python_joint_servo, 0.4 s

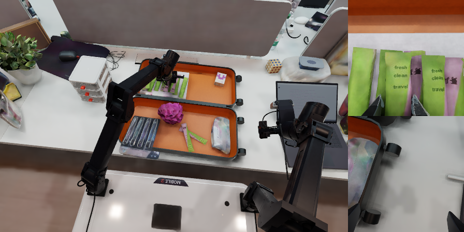R joints -24 59 59 -59 -19 -29, 252 -353 187, 56 10 -83, 17 -99 0, 88. L joints -26 142 131 -45 -15 -18, 574 87 54, 55 1 -83, -2 -100 -2, 25. Camera -139 -3 842, 52 4 -85, 10 -99 2
right.servo_j([-0.419, 1.024, 1.031, -1.030, -0.338, -0.499])
right.gripper.move(0.088)
left.servo_j([-0.446, 2.486, 2.279, -0.780, -0.268, -0.320])
left.gripper.move(0.025)

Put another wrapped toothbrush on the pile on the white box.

left.servo_j([-0.444, 2.487, 2.260, -0.732, -0.249, -0.306])
left.gripper.move(0.040)
